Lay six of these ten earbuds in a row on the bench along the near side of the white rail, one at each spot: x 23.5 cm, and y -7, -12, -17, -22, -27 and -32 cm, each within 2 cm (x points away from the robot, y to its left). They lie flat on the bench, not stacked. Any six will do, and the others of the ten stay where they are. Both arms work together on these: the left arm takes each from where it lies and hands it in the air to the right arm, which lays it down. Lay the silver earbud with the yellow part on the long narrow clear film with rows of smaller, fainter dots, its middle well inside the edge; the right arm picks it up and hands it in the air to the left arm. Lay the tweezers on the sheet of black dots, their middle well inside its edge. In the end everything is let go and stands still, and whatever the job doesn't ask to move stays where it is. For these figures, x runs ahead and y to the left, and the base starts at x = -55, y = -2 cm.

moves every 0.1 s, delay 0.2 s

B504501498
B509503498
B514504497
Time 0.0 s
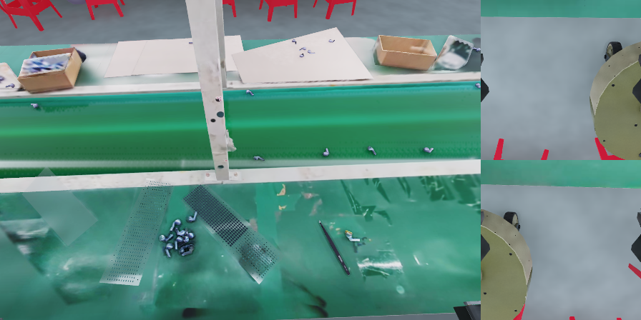C555 R597620253501600503600498505078e623583211 L388624246499600493600501503078e371587207 E500550

B517506497
B518506497
B518507497
B517507498
B517507498
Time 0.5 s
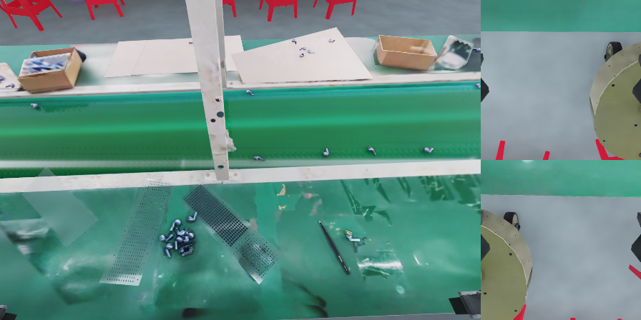C555 R596620257502600503600498505078e622583214 L387624251499600493600501502078e371587211 E500550

B517507498
B518507497
B518507497
B518507497
B518507497
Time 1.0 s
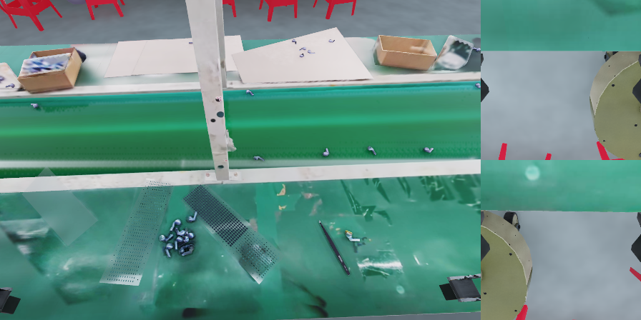C555 R595620261502600503600498504078e621583219 L386624256499600493600501502078e369587217 E500550

B518507498
B518506498
B517506497
B517506497
B517507497
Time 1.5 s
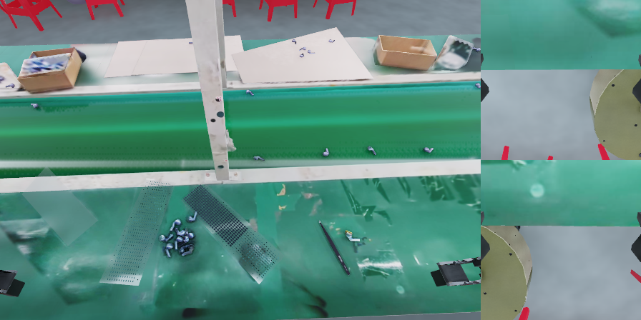C555 R593620267502600503600498504078e619583224 L384624263499600493600501501078e367587224 E500550

B517507497
B518507497
B518507498
B518507498
B518507498
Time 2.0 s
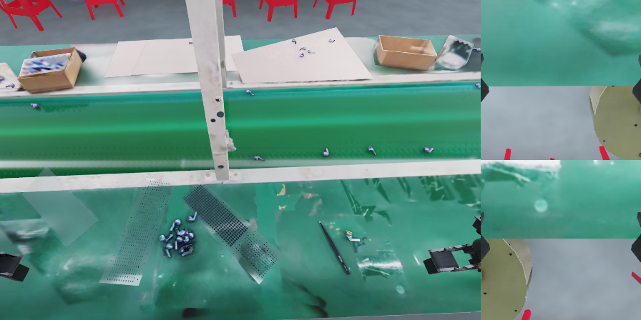C555 R592620271502600503600498503078e618583228 L383624269499600493600501501078e366587229 E500550

B517507497
B517507497
B517507497
B518507497
B518507498
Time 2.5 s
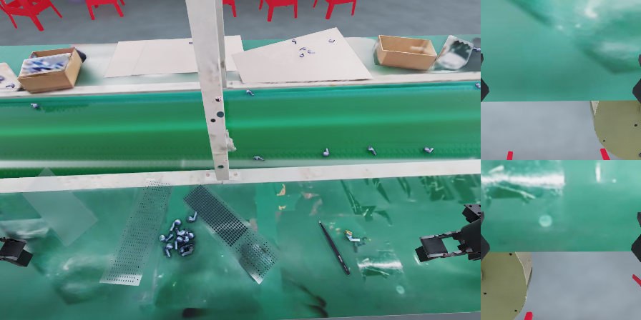C555 R591620277502600503600498502078e616583234 L381624275499600493600501500078e364587236 E500550

B518507498
B518506497
B517506497
B517506497
B513505498
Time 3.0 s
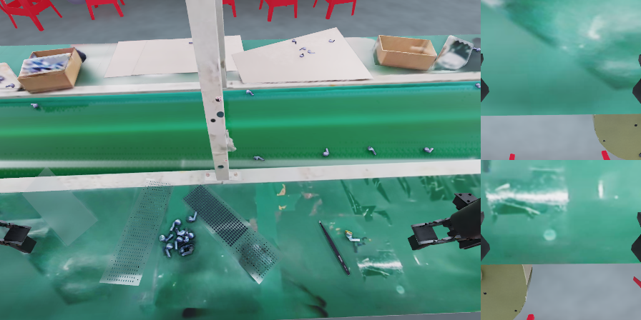C555 R590620282502600503600498502078e614583238 L380624281499600493600501500078e363587242 E500550

B508504499
hold
hold
hold
hold
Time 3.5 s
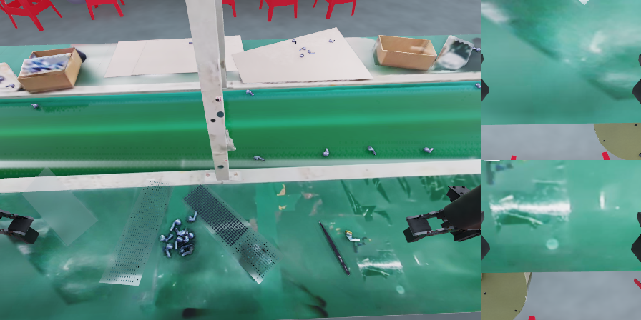C555 R589620285502600503600498502078e613583242 L379624285499600493600501499078e362587247 E500550

R499501501500498500500e500500500
R496502503500494500500e499499501
R491504505500488500500e499498502
R487507507500483500500e498498502
R484509509500479501500e497498503
R482511510500475501500e497497503
R480513510500472500500e497496504
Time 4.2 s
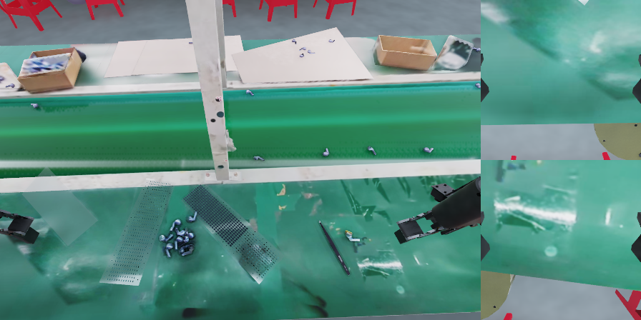C555 R585623288501600504597498523078e613582242 L379624286499600493600501499078e362587247 E500550

R478515509500470500500e497495505
R477516509500469500500e497495504
R478517508500468500500e497494505
R480518507500469500500e498494504
R482519506500470500500e498494504
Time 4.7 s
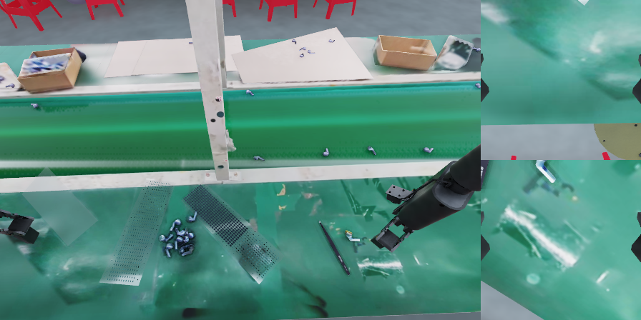C555 R573631293499600503569499572078e611580245 L379624286499600493600501499078e362587247 E500550

R484518505500472500500e498495504
R486518504500474499500e498495504
R489516503500476499500e499495503
R492514503500480500500e500495503
R494512503501484499500e500497502
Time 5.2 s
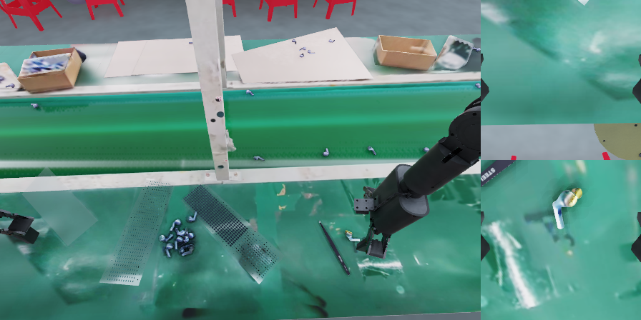C555 R564641296498600502521498598078e610577247 L379624286499600493600501499078e362587247 E500550

R496508502501488499500e499498502
R498504501500494500500e499498501
Re500499501
hold
hold
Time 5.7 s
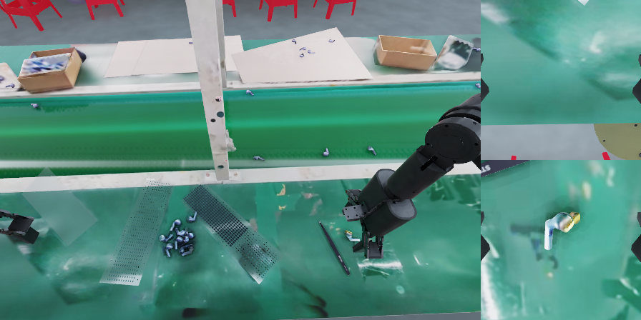C555 R562645297498600502499498600078e610576248 L379624286499600493600501499078e362587247 E500550

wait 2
R501501500500502500464 L500500500500500500462
R502502501500504500464 L500500500500500500462
R502502501500505500473 L500500500500500500470
R502503501500505500493 L500500500500500500489e487494499
R502503501500503500506 L500500500500500500505e484493499
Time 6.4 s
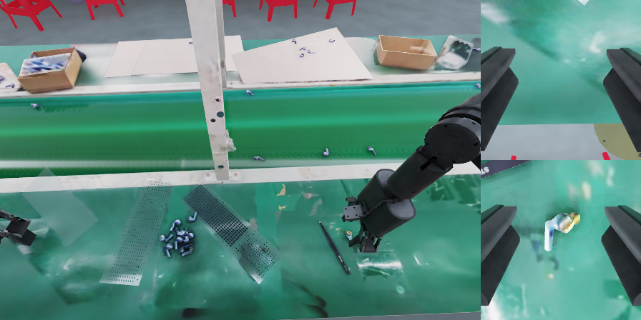C555 R562646297498600502501498600042e610576248 L379624286499600493600501499042e361586247 E500550

R501502500
R501502500
R501503501
R500503501 Le486493499
R500502500 Le483491499
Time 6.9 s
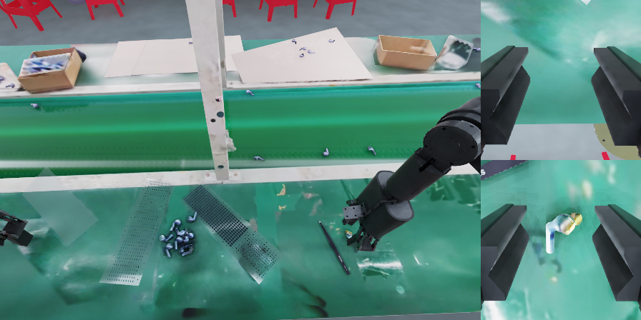C555 R562647297498600502505498600039e610576247 L379624286499600493600501500037e357585246 E500550

R500502500
R500502500
R500502500
R500503500 Le488492500
R500503500 Le486491499
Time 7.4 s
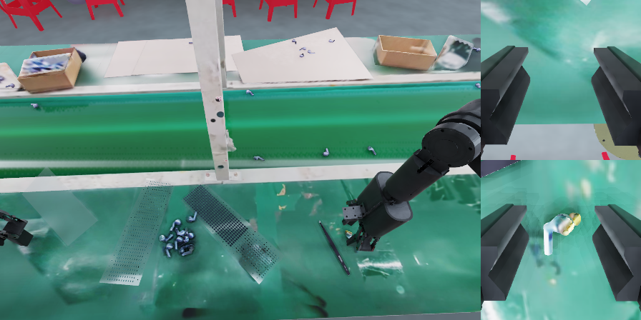C555 R563648297498600502506498600039e610577247 L379624286498600493600501500037e353582246 E500550

R501502500
R501502500
R500502500
Le493495500
Le493494500
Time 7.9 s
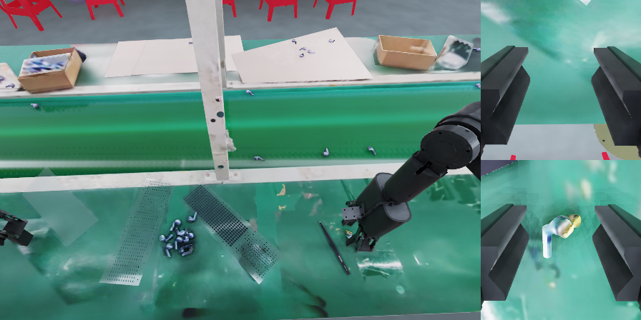C555 R563649297498600502506498600039e610577246 L379624286498600493600502500037e350580246 E500550

hold
hold
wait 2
R500502500
R501504500
R501504500
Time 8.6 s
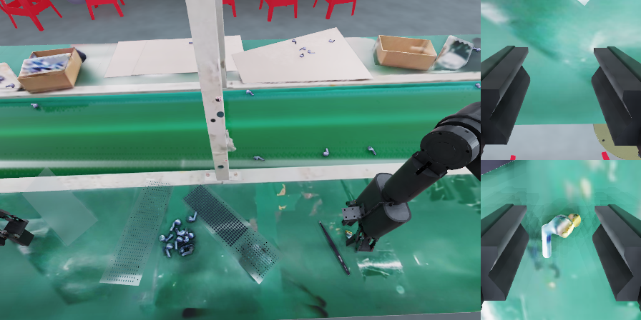C555 R563649297498600502506498600039e610577246 L379624286499600493600501500037e348579246 E500550

R501504500
R500503500
R500503500
R500502500
R500502500
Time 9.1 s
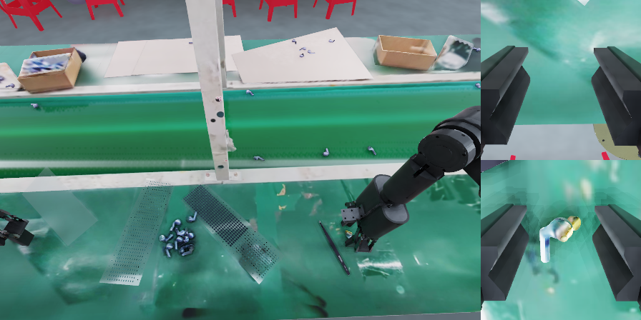C555 R563651297498600502506498600039e610578246 L379624286499600493600501500037e348579246 E500550

R500502500
R500502500
R500503500
R500503500
R500502500
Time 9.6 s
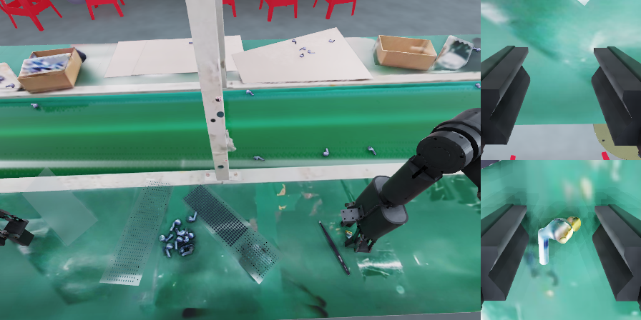C555 R563652297498600502506498600039e610578246 L379624286499600493600501500037e348579246 E500550

R500502500
R500503500
R500503500
hold
hold
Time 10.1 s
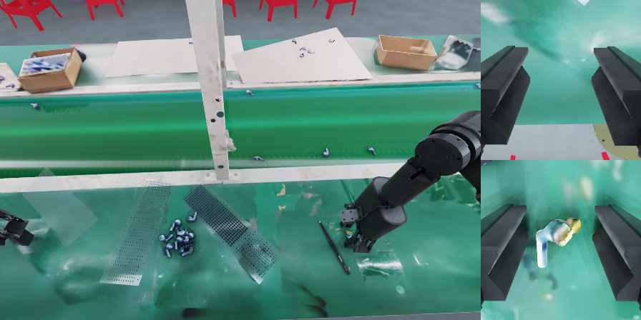C555 R563654298498600502506498600039e610579245 L379624286499600493600501500037e348579246 E500550

hold
hold
hold
R500498500
R500496500
R500497499
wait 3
R500500500500501500495
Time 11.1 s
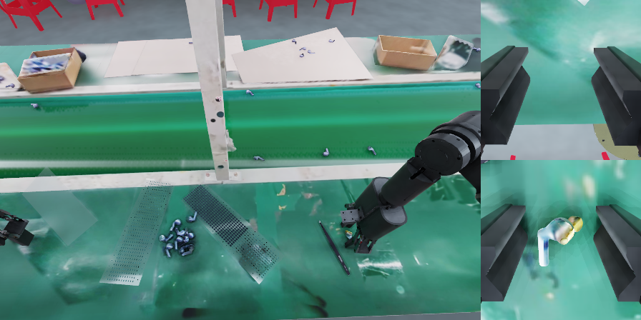C555 R564654297498600502506498600040e610579245 L379624286499600493600501500037e348579246 E500550

R500500500500500500495
R500500500500500500494
R500500500500500500494
R500500500500500500494
R499500500500500500494
R500500500500500500494
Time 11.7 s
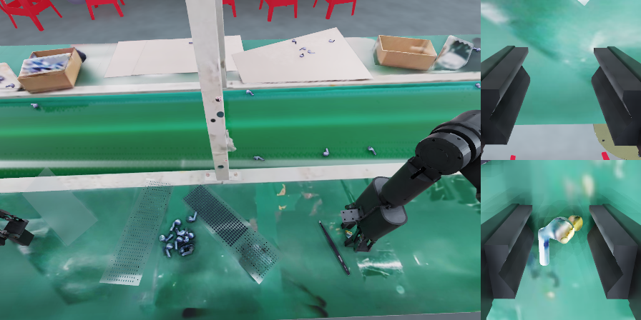C555 R564653297498600502507498600031e610579245 L379624286499600493600501500037e348579246 E500550

R500500500500500500495
R500500500500500500494
R499500500500500500494
R500500500500500500495
R500500500500500500494
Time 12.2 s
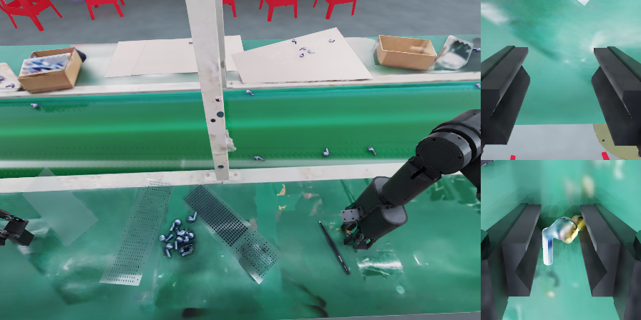C555 R564653297498600502507498600021e610579245 L379624286499600493600501500037e348579246 E500550

R500500500500500500495
R500500500500500500495
R500500501500500500507
hold
hold
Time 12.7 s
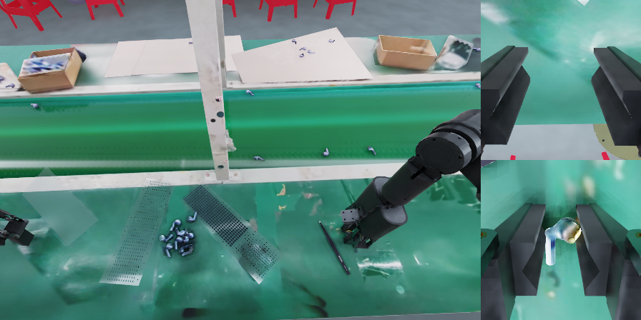C555 R563653297498600502507498600018e610579246 L379624286499600493600501500037e348579246 E500550

hold
R500494500
R500488500
R500486500
R500486500
R500486500
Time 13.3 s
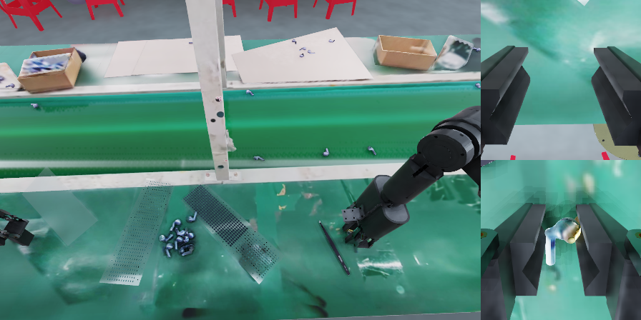C555 R564651297499600502506499600018e610578246 L379624286499600493600501500037e348579246 E500550

R500491500
R501497500500523500500
R501500500500547500500
R500501499500552500500
R499500499500551500500
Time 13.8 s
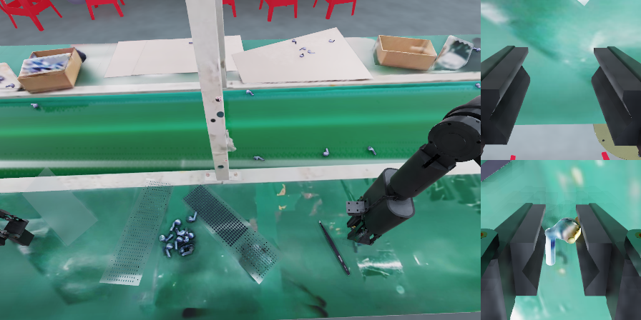C555 R564646297499600502532498595018e609577247 L379624286499600493600501500037e348579246 E500550

R500500499500552500500
R500500499500552500500
R499501499499552500500
R499501499500551500500
R500500499500551500500
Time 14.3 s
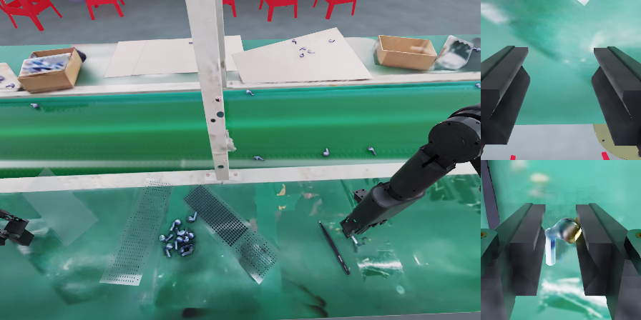C555 R564646297501600502598498521017e602584244 L379624286499600493600501500037e348579246 E500550

R500500499500552501500
R499500499500552501500
R499501499500552500500
R499500499500552500500
R499500499499552500500
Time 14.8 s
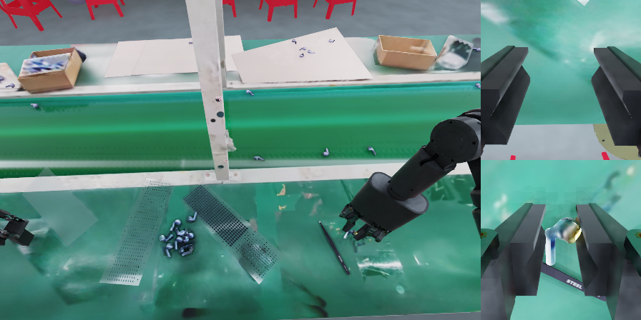C555 R564646297502600500576499435017e594591242 L379624286499600493600501500037e348579246 E500550

R499500499499529500500
R499500499500504500500
hold
hold
hold
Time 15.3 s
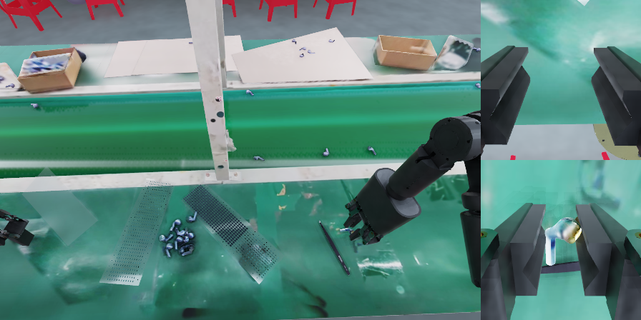C555 R564646297502600499519498402017e584594240 L379624286499600493600501500037e348579246 E500550

R495501500500501501500e497500500
R480502500500504502500e490500500
R461504500500507503500e480499501
R444504499500508504500e471498501
R432502498500510505500e465496500
R423500495500511506500e461494499
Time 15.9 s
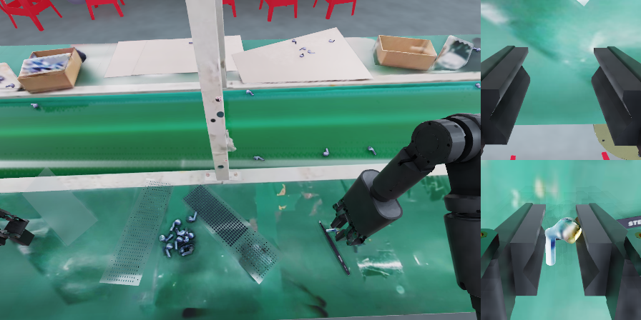C555 R553647297498600499511499401017e578594240 L379624286499600493600501499037e348579247 E500550

R418497491500511506500e459492497
R416493488500511506500e458490496
R420490486501511505500e460488495
R430489485501510505500e466489494
R441488485500508505500e471489494
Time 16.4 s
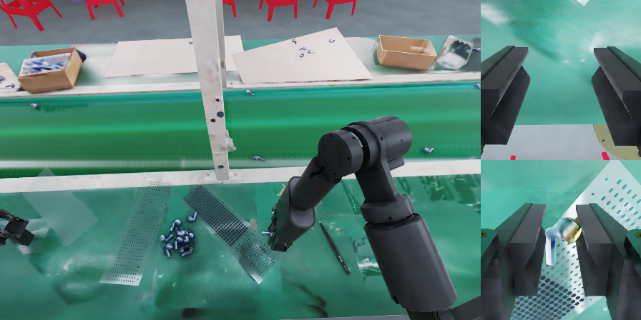C555 R511646293487599500488499401017e558590239 L379624286499600493600501499037e348579247 E500550

R455490488500505503500e478490496
R473493493500503502500e487493498
R490497497e495498499
R498500499
hold
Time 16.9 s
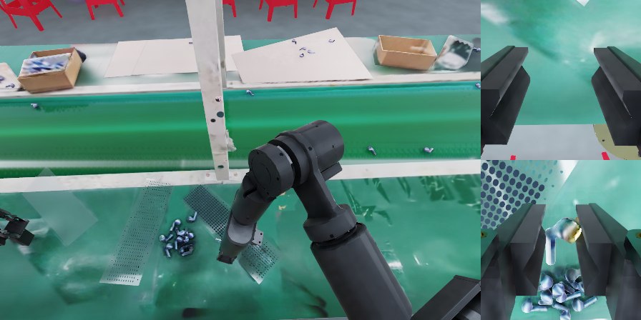C555 R487641287482598502478498403017e546585237 L379624286499600493600501499037e348579247 E500550

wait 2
L502501501e501500501
L508503502500497499500e505502502
L515505504500493498500e510504503
L522508506499490498500e514504505
L529510508499487498500e519505507
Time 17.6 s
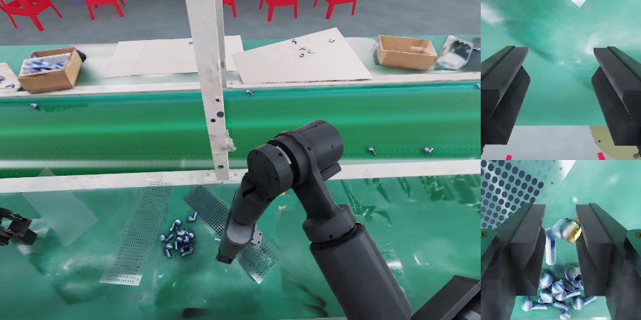C555 R486641287482598502478498403017e546585237 L381624286499600493600501501037e349579247 E500550

L537512509499485497500e524506508
L542513509498484497500e527506508
L547513509498482498500e531506509
L550512509498481498500e533505508
L553512508498481497500e535505507
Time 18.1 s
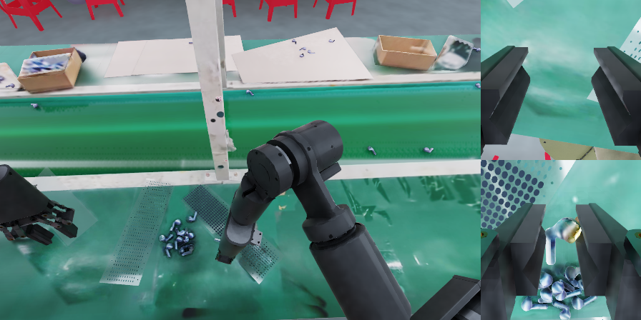C555 R486641287482598502478498403017e546585237 L400631290506599491595497532037e362583250 E500550

L557512507498480498500e538504506
L559510505497479499500e540502506
L560508503497480499500e540500505
L559506502498480499500e539499503
L558505501498480499500e538498501
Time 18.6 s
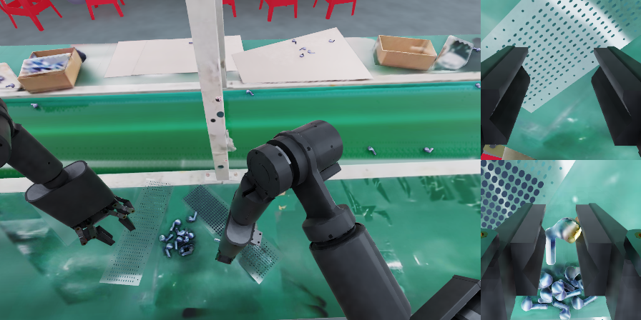C555 R486641287482598502478498403017e546585237 L430637294513599490574497567037e381585253 E500550

L555503499498482499500e537496500
L553501497499483499500e535495499
L549499497499484500500e532494498
L544498496499486500500e530493498
L539497496499488499500e526494497
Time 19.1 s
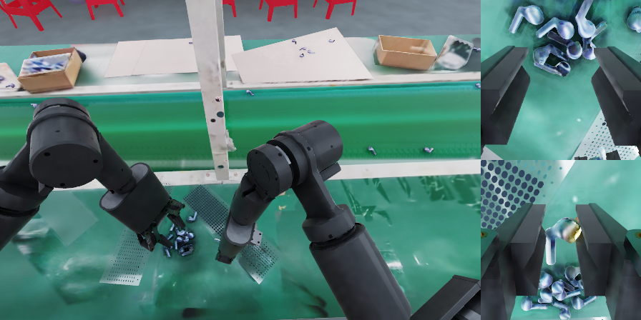C555 R486641287482598502478498403017e546585237 L459639293517598492545499589037e400583254 E500550

L533497497500490499500e522494497
L526498497500491500500e517495498
L519498497500494500500e513496498
L511498499500497500500e508498499
L504499500e503499500
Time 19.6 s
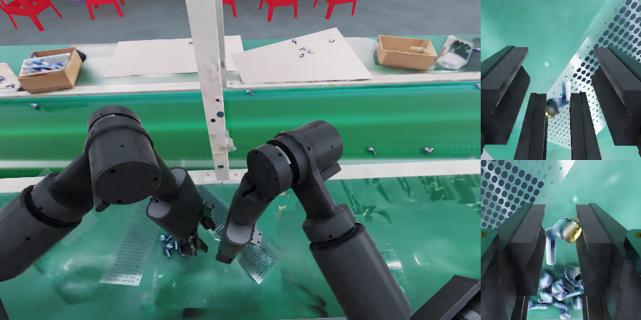C555 R486641287482598502478498403017e546585237 L477638291519598495525500597037e412580252 E500550

hold
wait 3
R498494500
R497488500
R496487501
R498493500e506493510
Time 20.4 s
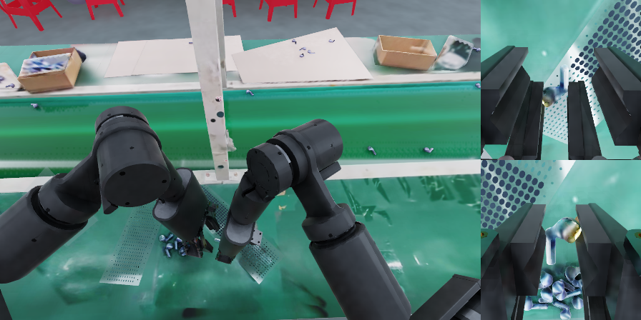C555 R486640287482598502478498403017e546585237 L479637291519598495524501597037e414579252 E500550

R499498500e508497508
hold
hold
hold
hold
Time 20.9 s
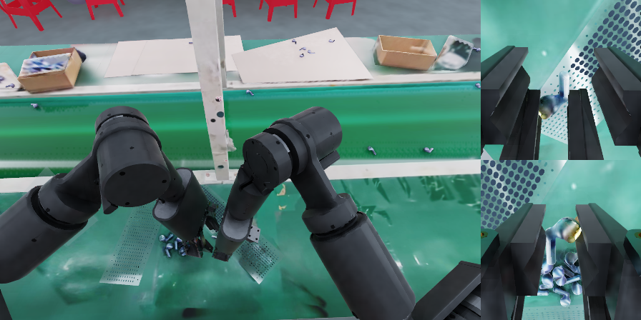C555 R485637288481598502477498403017e546583240 L479637291519598495524500597037e414579252 E500550

L500500500500500500468
L500500500500500500468
L500500500500500500477
Le492497506
Le492497505
hold
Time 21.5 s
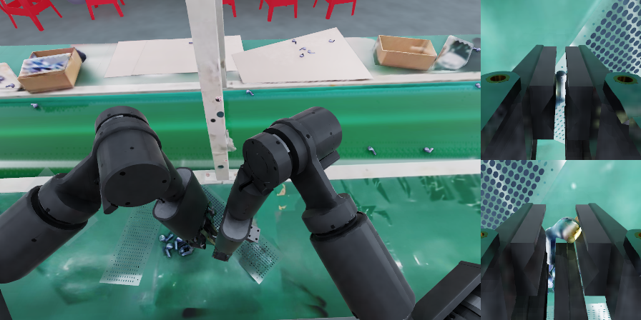C555 R485637288481598502477498403017e546583240 L479637291519598495523500597005e414579252 E500550

hold
L500500500500500500506
R500499500500500500524
R500499500500500500524
R503495499500500500518
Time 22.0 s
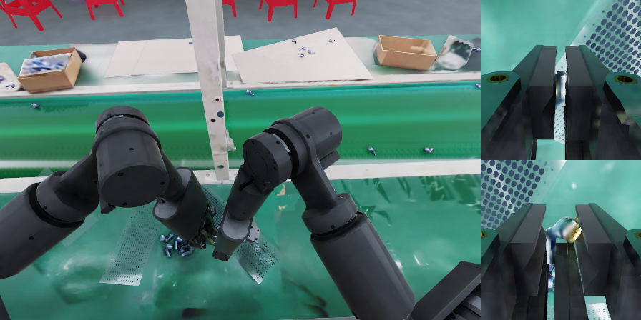C555 R485637288481598502477498403017e546583240 L479637291519598495523500597005e412578253 E500550

R507490499e513496511
R508488499e515495513
R505492499
R502497499
hold
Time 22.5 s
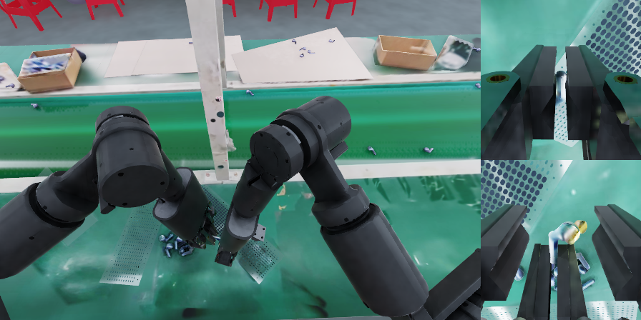C555 R488633287482598502477498403039e550581243 L479637291519598495523500597005e412578253 E500550

hold
hold
L496502502e497500501
L485506506500504501500e490501503
L470511512499507501500e481500506
L458515518499508501500e472499509
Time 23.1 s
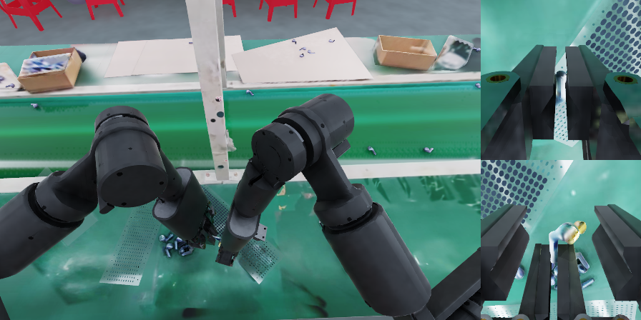C555 R488633287482598502477498403039e550581243 L479637291519598495523500597005e412578254 E500550

L449516521499510502500e466498510
L442515523499510501500e462496509
L440511523500510500500e460495508
L440508522500509500500e460493506
L443505520500508499500e463492505
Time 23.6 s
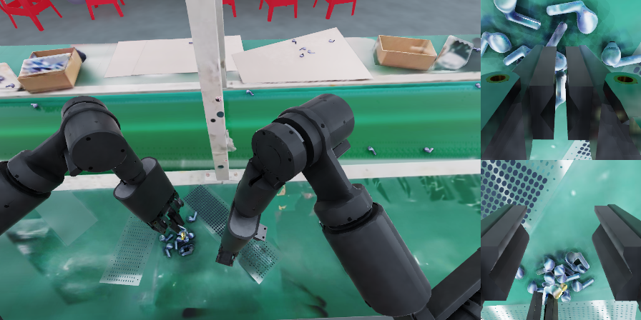C555 R488633287482598502477498403039e550581243 L453646302515598491544502590005e396577258 E500550

L452502516500507498500e468493503
L462500512501504499500e475494501
L478499508501502499500e485497500
L492500503e495498500
hold
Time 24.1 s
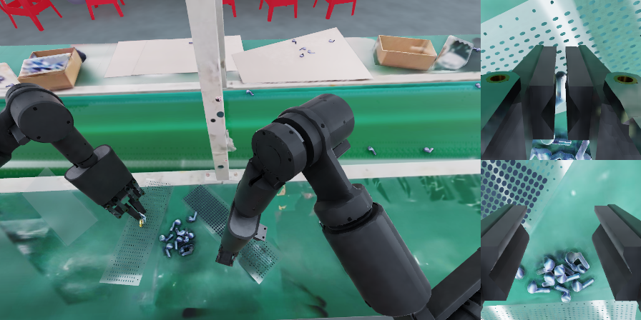C555 R488633287482598502477498403039e551581243 L428648311516598489555500583005e379574261 E500550

hold
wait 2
R500500500504482499500
R500500500507465498500
R501500501507462498500
R501499501507462498500
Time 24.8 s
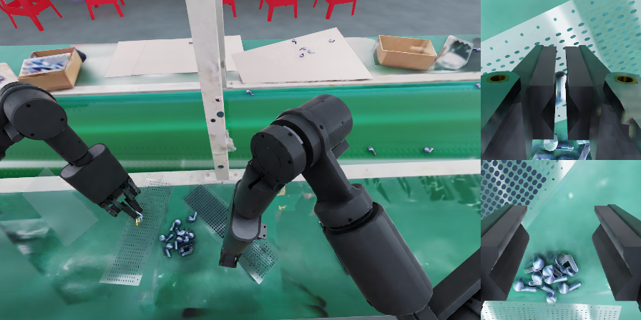C555 R488633287482598503496502400039e552581244 L426648312516598489556500583005e378573261 E500550

R500500501508462498500e517488514
R500500501508462499500e516488514
R501500500507461498500
R500499501507462498500
R500499501504479499500
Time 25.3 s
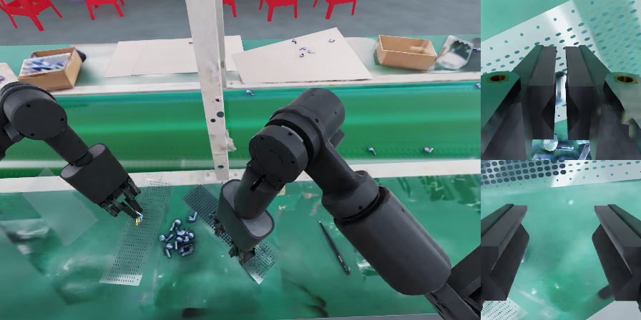C555 R488632287483598504560514421039e559576250 L426648312516598489556500583005e378573261 E500550

R500500501501496500500
hold
hold
hold
R503501501e503501501
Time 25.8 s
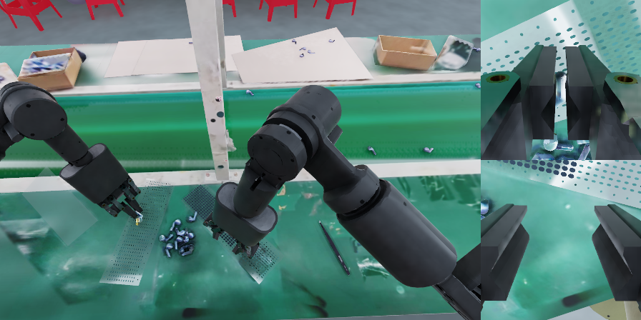C555 R488632287483598505583517447039e561573252 L426648312516598489556500583005e378573261 E500550

R512504504501496499500e510501502
R524508508502490497500e519502504
R535512510503486496500e527502505
R545514511503484496500e536502505
R552515511503482495500e541501504
R557516509503480494500e544499503
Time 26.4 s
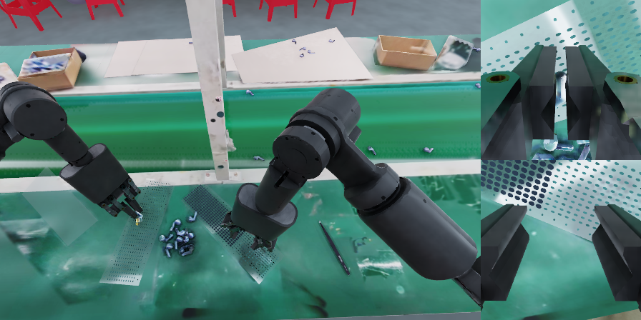C555 R500637291487599506591514462039e571574254 L426648312516598489556500583005e378573261 E500550

R561516505502479493500e547497501
R562514501500479494500e546495498
R560512498499479494500e545494496
R557511496499482494500e542493494
R549508493498484496500e537493493
